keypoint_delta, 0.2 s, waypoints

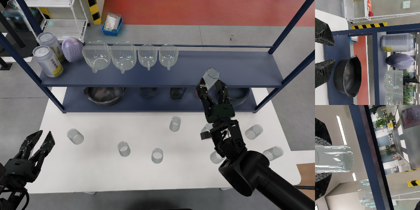R 206 536 422, -17 -12 98, -96 -22 -19, 48. L -382 644 241, 10 26 96, 99 0 -10, 28. Camera 849, 3 87 49, 100 -3 0

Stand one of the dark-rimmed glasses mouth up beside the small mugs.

R479488511481493497508519503 L500500500504500500496500500
